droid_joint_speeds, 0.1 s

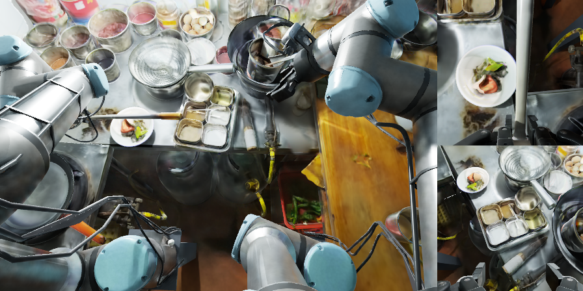R joints 70 -106 119 -107 -65 -259, 446 -123 443, 21 36 -91, 87 -50 0, 77. L joints 108 -79 117 -127 -92 -64, 430 484 265, 0 -4 -100, -99 15 -1, 23. Camera 48 16 988, 38 2 -93, 3 -100 -1

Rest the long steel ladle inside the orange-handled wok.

[0.00, 0.00, 0.00, 0.00, 0.00, 0.00, 0.13, 0.54, -0.13, 0.18, -0.03, -0.01, 0.10, 1.00]
